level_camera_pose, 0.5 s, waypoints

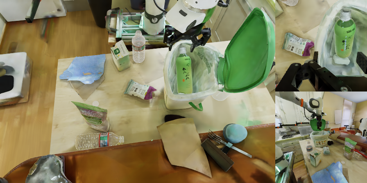R 151 494 426, -2 100 9, 100 2 -7, 74. Camera 779, -1 89 46, 100 1 0
R538623356498600509600502493074

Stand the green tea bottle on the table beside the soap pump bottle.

R550627350497599510599502511074
